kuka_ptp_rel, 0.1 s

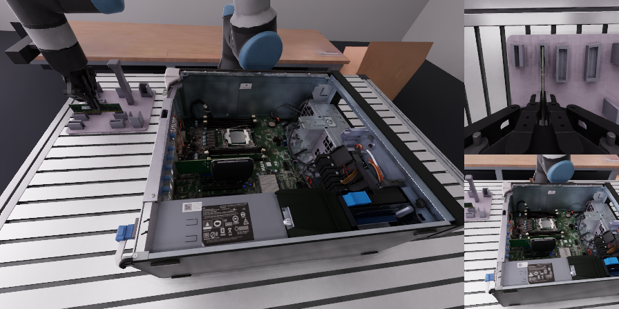R joints -224 -76 124 -138 -90 9, 425 -227 64, 0 1 -100, -81 -59 0, 4. Camera 631 313 414, -57 -26 -78, -50 87 7

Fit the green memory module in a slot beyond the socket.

PTP_REL {A1 1.14, A2 -3.42, A3 -0.18, A4 3.61, A5 0.00, A6 1.14}
GRIP(0.1)
